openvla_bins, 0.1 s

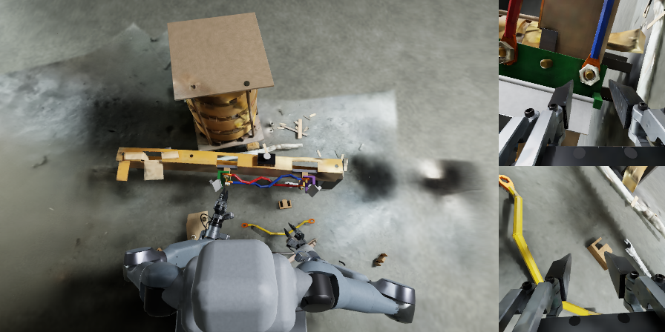R 205 329 1402, -38 -49 78, 51 -82 -27, 39. L -125 133 1369, 26 -92 27, 25 34 90, 40. Camera 1546, 1 -36 -93

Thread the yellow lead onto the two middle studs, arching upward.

125 140 134 127 129 113 100 129 129 128 128 128 129 101
